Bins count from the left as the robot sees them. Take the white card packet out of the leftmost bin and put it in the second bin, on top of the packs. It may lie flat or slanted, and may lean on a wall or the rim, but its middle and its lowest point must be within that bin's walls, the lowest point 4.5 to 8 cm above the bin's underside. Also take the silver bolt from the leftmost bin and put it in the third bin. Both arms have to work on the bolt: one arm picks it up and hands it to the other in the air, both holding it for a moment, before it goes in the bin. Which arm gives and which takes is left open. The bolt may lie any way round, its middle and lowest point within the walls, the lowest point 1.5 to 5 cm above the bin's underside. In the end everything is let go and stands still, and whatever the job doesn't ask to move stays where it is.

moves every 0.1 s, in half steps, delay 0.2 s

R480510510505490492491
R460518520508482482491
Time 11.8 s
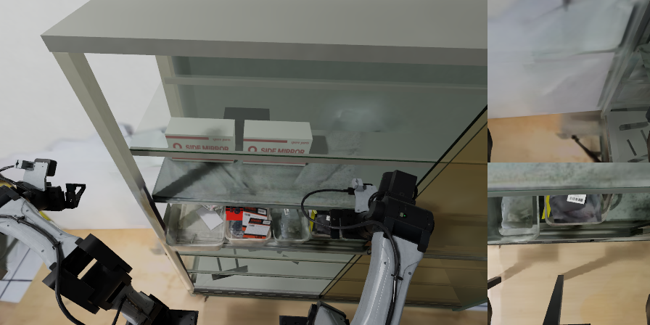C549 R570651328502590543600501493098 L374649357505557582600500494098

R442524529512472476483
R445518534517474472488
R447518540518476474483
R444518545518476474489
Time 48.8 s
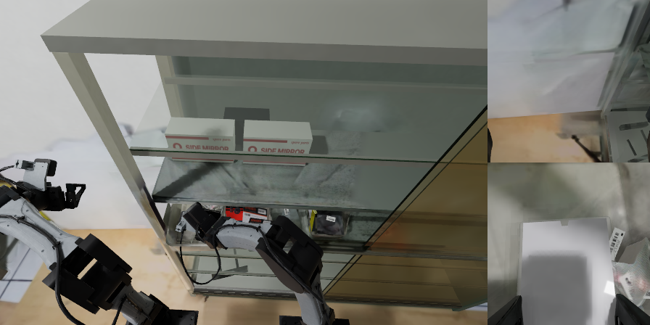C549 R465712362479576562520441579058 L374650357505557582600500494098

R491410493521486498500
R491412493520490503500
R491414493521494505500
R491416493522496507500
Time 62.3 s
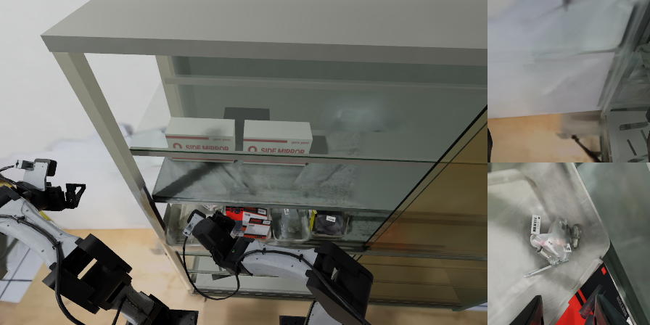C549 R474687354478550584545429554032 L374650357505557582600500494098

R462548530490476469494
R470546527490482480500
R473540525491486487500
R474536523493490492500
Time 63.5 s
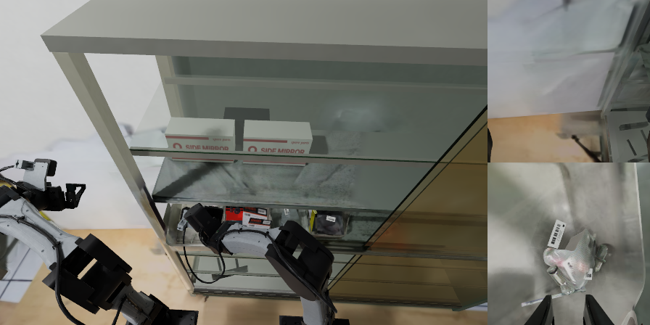C549 R468702367484561577523426563021 L374650357505557582600500494098

R477546500487534522500
R477536496489536528500
R477532492490538530500
R479528489491538531500
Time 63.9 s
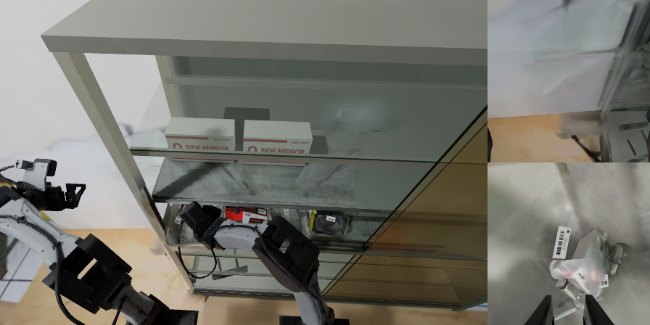C549 R466707370490563577538431562021 L374650357505557582600500494098

R480528488491540531500
R487530488490540530500
R489528487490540530500
R491530487490538530500
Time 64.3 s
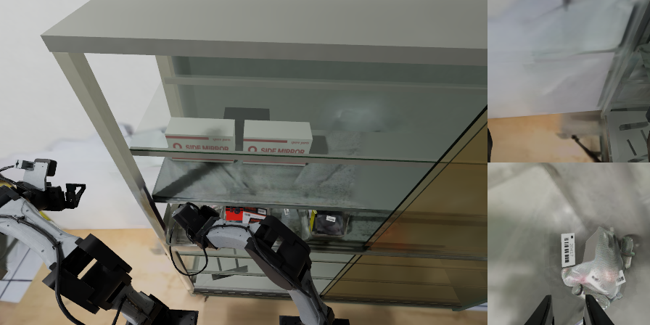C549 R464708370494564577556439555021 L374650357505557582600500494098

R492530484491538531500
R491532482489536532500
R490532480487536533500
R489534476482536532500
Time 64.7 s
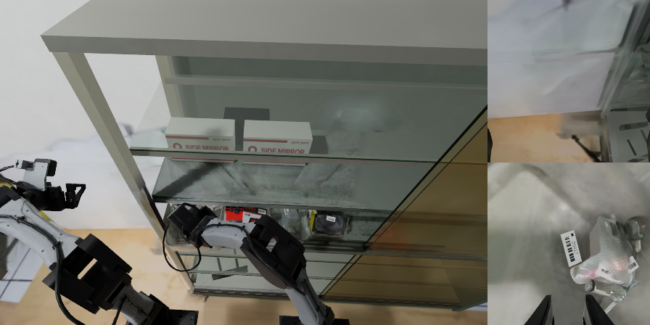C549 R463709370498565576576452543021 L374650357505557582600500494098

R488534475481534533500
R490538469478534532500
R491540465475532531500
R488538462473530530506
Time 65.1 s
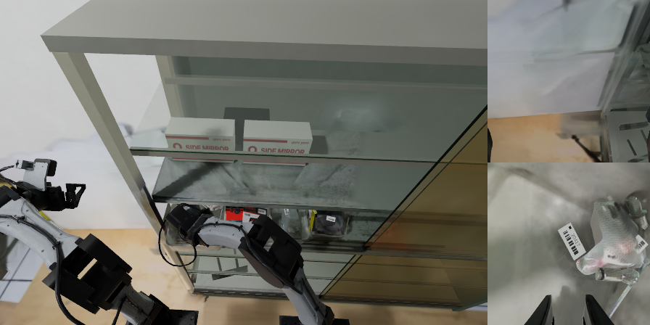C549 R463710370501568574588465531021 L374650357505557582600500494098

R484536459472526528506
R484532459471522524506
R484530459471520520500
R482528460472516515500
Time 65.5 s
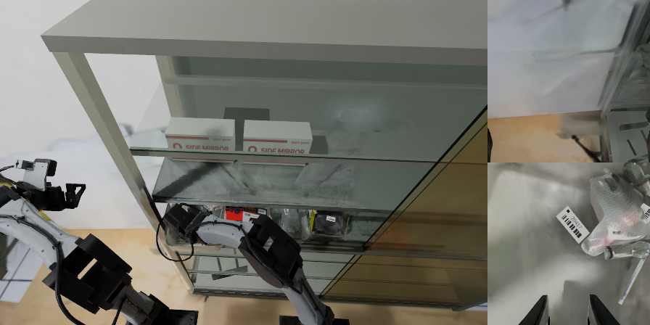C549 R463711367500574567597484517026 L374650357505557582600500494098

R482528460472512511500
R483532455471510509500
R484534453471510507500
R481534451470508505500
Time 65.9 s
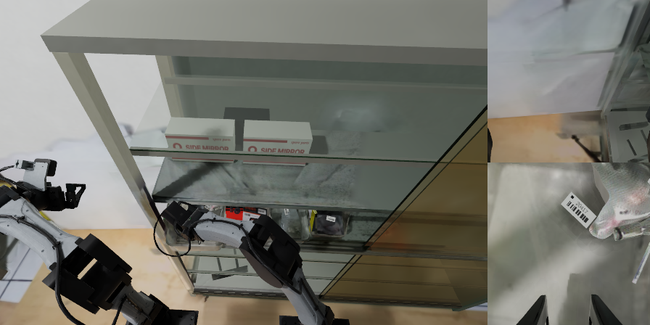C549 R462710364498579561599495509028 L374650357505557582600500494098

R479534452468508506500
R477536451467508504500
R479536452469508503500
R485536454472506500500
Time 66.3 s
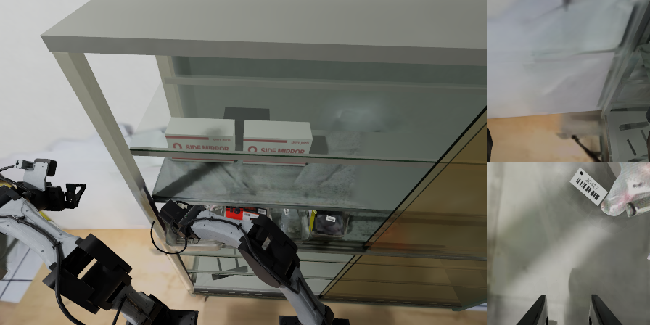C549 R459711361496585553600501505028 L374650357505557582600500494098

R486536458476504499500
R486536463478502498500
R485534467480502499500
R490526474485500499500
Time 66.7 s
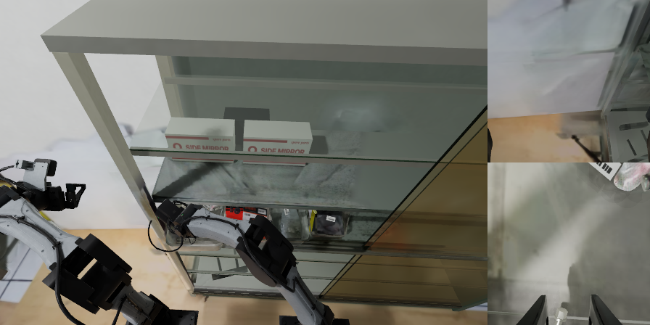C549 R457712358496589546600505501028 L374650357505557582600500494098

R495518482491500499500
R496516484493498498500
R496518484493498498500
R496516484493500498500
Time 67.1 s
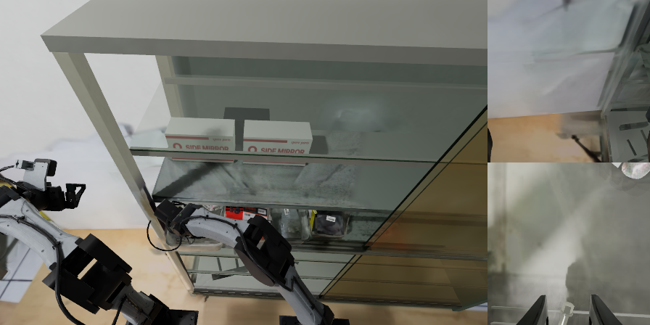C549 R456713357495590543600506500028 L374650357505557582600500494098

R496516484493498498500
R496516484493498498500
R496516484492498497500
R496518484492498497500
R496516484493498498500
R496516484493498498500
R496518484492498497500
R496516484493498498500
R496516484493498498500
R496516484493498498500
R495524482492496495500
R494530479488494492500
R495534476488492490500
R494540474486490491500
R496540474486492491500
R494538474486492491500
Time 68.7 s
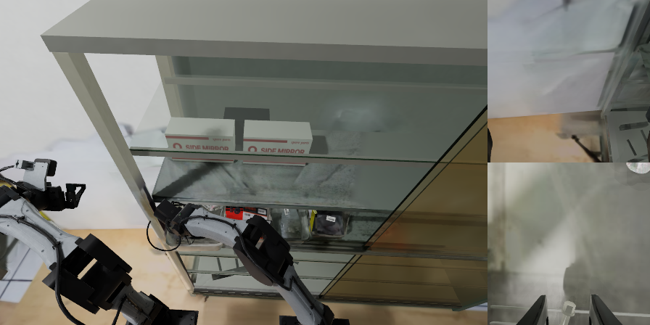C549 R456714356495591541600505500028 L374650357505557582600500494098

R495538476486494491500
R495536476484496493500
R496534478485498495500
R498532479485500495500
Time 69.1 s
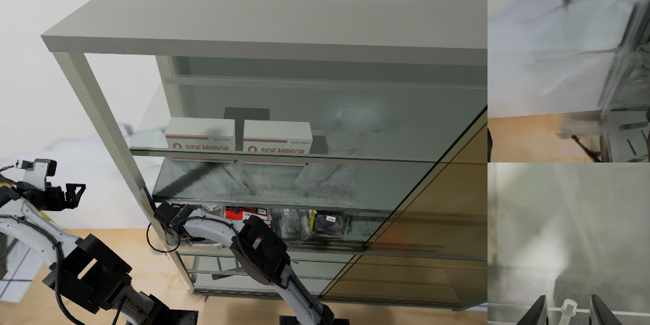C549 R456718355497593537600503501028 L374650357505557582600500494098

R498528484487502494500
R501528485488504496500
R501524487490504495500
R503522486492502495500
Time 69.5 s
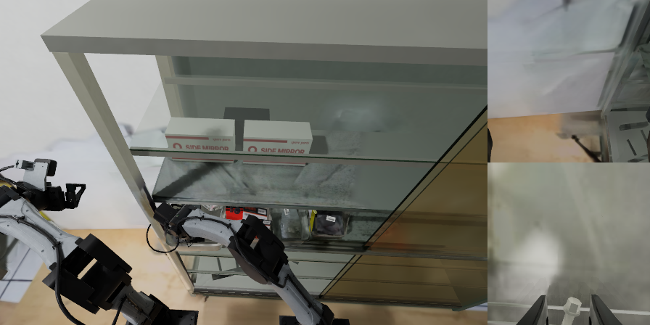C549 R455720354497594534600503501028 L374650357505557582600500494098

R504514494497502497500
R504504500499502498500
R504506500
R504506500
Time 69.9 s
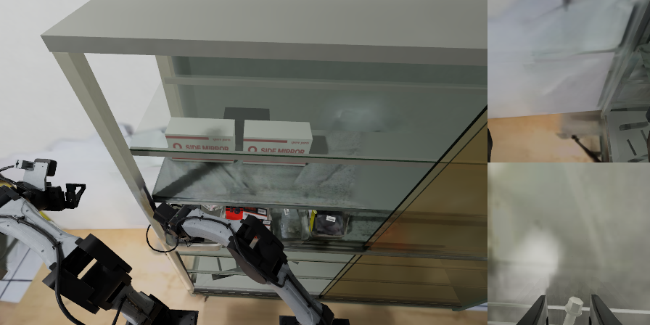C549 R455720354497594533600503500028 L374650357505557582600500494098

R504506499
R504506499
R503506497
R503506497
R503506497
R504506499
R504506499
R504506499
R503506497
R503506497
R503506497
R504512499499500496495
R506518498498500494495
R506520498498500494494
R506520498498500494490
R506520498498500494490
R506518498498500494491
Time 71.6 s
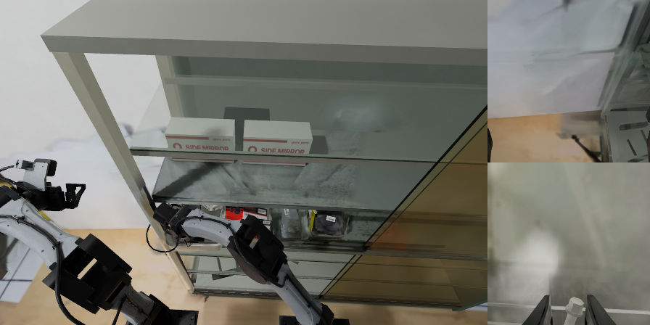C549 R455720354497594533600503500021 L374650357505557582600500494098

R506518498498500494493
R506518498497500497494
R506518498497500497495
R505518496497500497495
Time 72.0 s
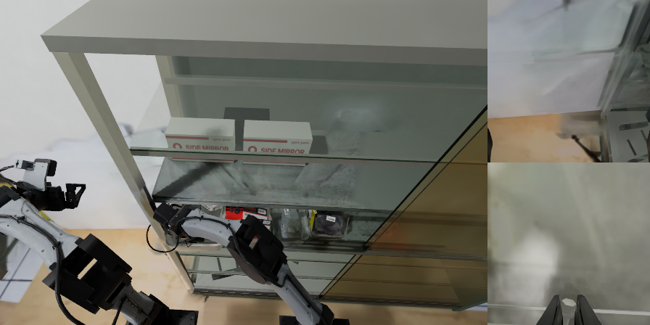C549 R455720354497594534600503500011 L374650357505557582600500494098

R502516495497500497505
R502518495
R505518496
R505518496
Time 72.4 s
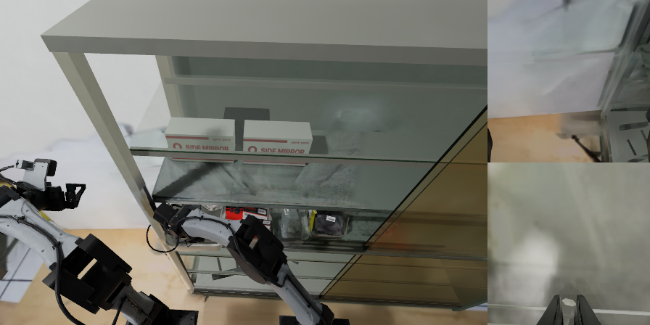C549 R455720354497594534600503500011 L374650357505557582600500494098

R505518496
R505516496
R505518496
R502516495
R502516495
R504516494
R505516496
R505516496
R505516496
R502516495
R498490501504498500500
R492460507511496506500
R494456511516496507500
R495452515519496505500
R500450522525494503500
R502450527529494502500
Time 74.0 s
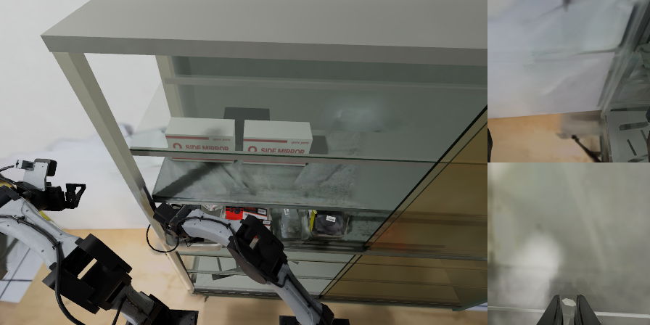C549 R455720355497594535600504500011 L374650357505557582600500494098

R507450536535494502500
R510452543539494502500
R516454552545496504500
R519458559548496503500
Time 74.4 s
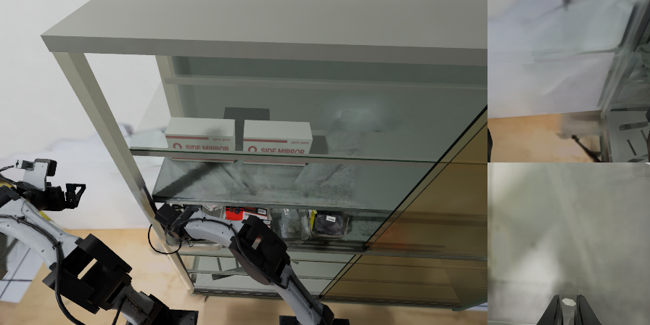C549 R456719358497590544600503502011 L374650357505557582600500494098

R517462562546494504500
R515468563546494504500
R517472562540494504500
R517472560537494503500
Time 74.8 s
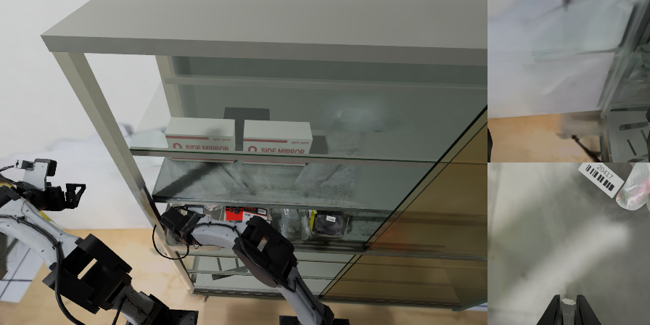C549 R458717362495581558600503505011 L374650357505557582600500494098

R513476551530494501500
R510478543526494501500
R505476530518496502520
R503476520513498501520
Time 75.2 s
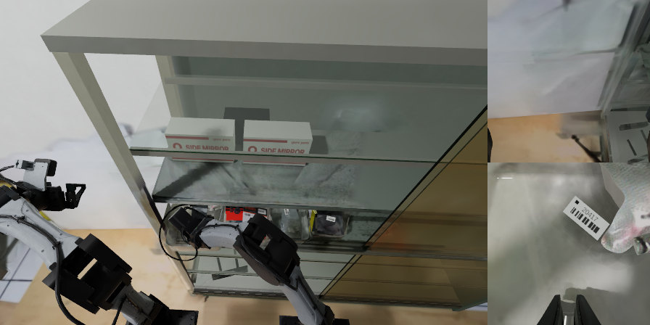C549 R461718370492571570600503508010 L374650357505557582600500494098

R501474513510498503514
R498474511510498503500
R499476509507500502500
R499474509508500503500
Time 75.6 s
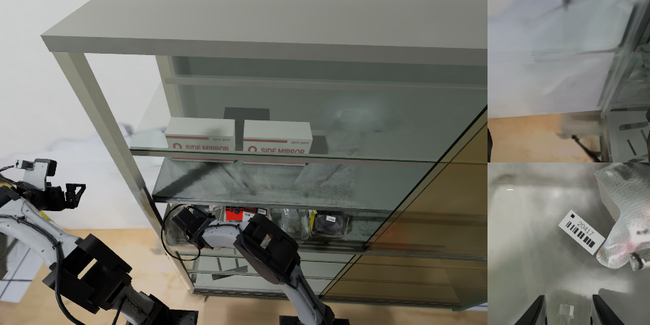C549 R462718372491568573599502510029 L374650357505557582600500494098

R499474509508500503500
R499474509508500503500
R493484498500506500500
R489492487493510498500
R488492479487518499500
R490494469483524500500
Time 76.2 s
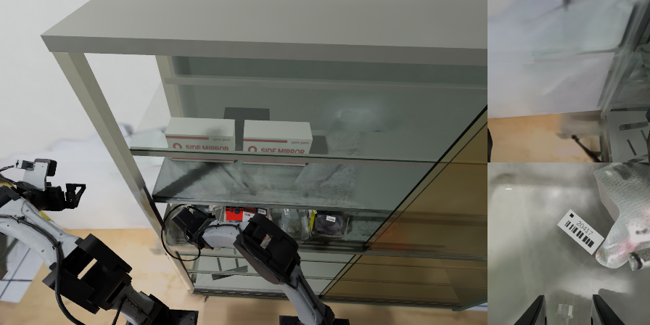C549 R462718372492569572600502509030 L374650357505557582600500494098

R494498462480522499500
R500502461480520499500
R504504466480518499500
R503504475485514499500
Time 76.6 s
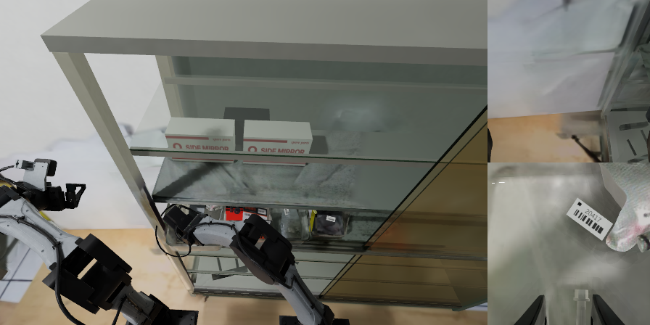C549 R459717369498574567600503500030 L374650357505557582600500494098

R500502477485510501500
R496502474485510501500
R493500477490506502500
R491496482493504503500
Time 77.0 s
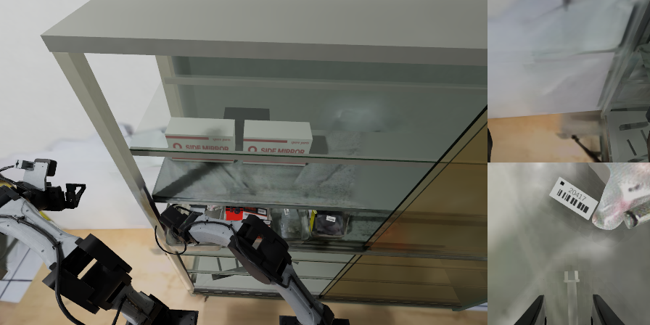C549 R461718367504578562600501491030 L374650357505557582600500494098

R498498488496502500500
R500500496
hold
R497496499
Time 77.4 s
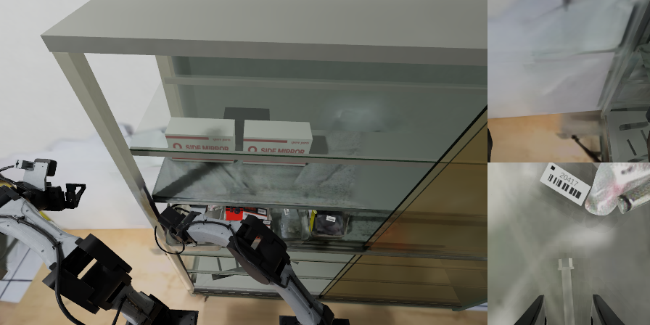C549 R462719365507580559599500489030 L374650357505557582600500494098

R495496498
R495496498
R496496500
R496496500
R495496498
R495496498
R496496500
R496496500
R496496500
R495496498
R495496498
R497502497500498500495
R499508496497498499495
R499512496
R499512496497498497490
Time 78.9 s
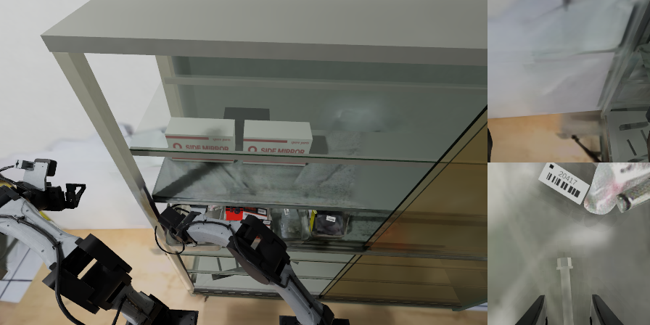C549 R462719365507580559599500488027 L374650357505557582600500494098

R499510496497498499495
R499510496497498497490
R500510496497498497491
R500510496497498497492
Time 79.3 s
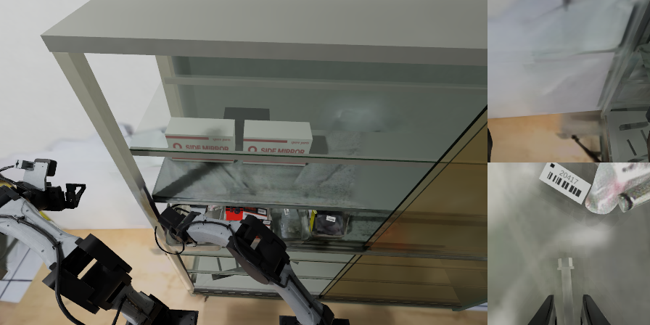C549 R462719365507580559599500488018 L374650357505557582600500494098

R502510495497498497495
R502510495497498497495
R502510495497498497495
R502510495497498497495
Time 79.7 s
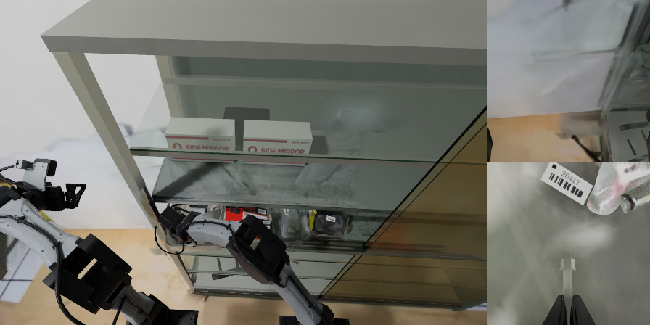C549 R461719365507580560599500488006 L374650357505557582600500494098

R502510495497498497495
R502510495497498497505
R502510495
R502510495
R502508495
R502508495
R502508495
R502508495
R502508495
R502508495
R502508495
R500508496
R500508496
R500508496
R500508496
R500508496
R500506496
R501506497
R501506497
R501506497
R501506497
R495472504507494502500
R492440512516488502500
R495432510520480497500
R499424509522476491500
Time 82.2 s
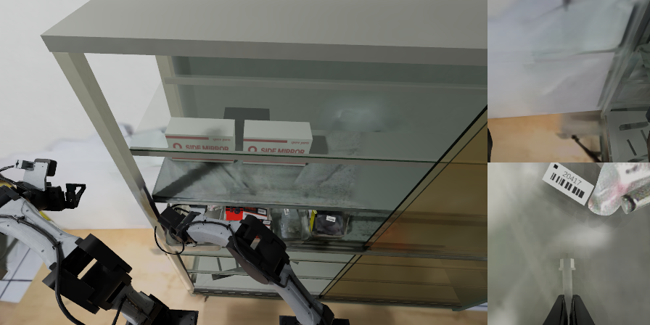C549 R461719365507580560599500489006 L374650357505557582600500494098

R501418515525474486500
R502408521528472485500
R503404529530472484500
R508402531532474483500
